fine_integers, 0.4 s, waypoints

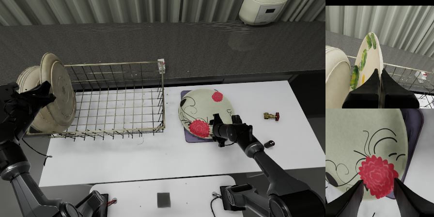R 281 -246 101, 40 10 -91, -91 -10 -41, 44. L 366 385 394, 97 -11 -23, -5 -97 26, 3. Camera 4 5 865, 47 -3 -88, -6 -100 0
28063,-24582,10128,-20788,18292,-3372,4439,36629,38506,39364,22866,1734,17838,299

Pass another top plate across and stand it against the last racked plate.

26642,-26470,6503,-21617,19328,-3039,4534,37049,38587,37801,21935,2742,16597,0
